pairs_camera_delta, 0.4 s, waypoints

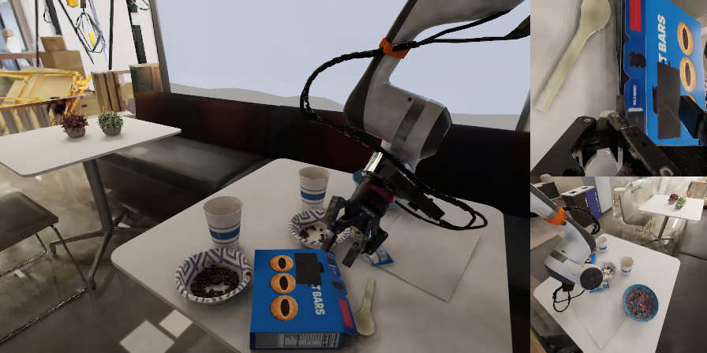R 141 153 572, -56 82 -14, -78 -58 -25, 54. Camera 444, -1 -91 -42

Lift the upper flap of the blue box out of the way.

position x=-3 y=+17 z=+10 rotation rx=-0.1 ry=+0.2 rz=-0.2 grip=-6
